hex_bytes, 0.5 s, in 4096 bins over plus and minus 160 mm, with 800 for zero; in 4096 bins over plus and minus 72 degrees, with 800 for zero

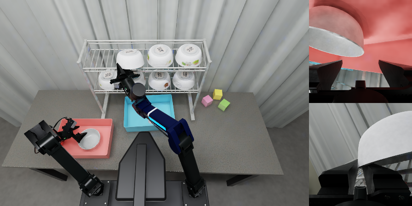R -179 620 627, -48 -39 79, 66 44 61, 7. L -479 1051 473, 56 61 56, -78 17 60, 83. Camera 1142, 0 84 55, 100 1 0

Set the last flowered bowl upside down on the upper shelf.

8027FD7FC800800800FFF800800800800800800014
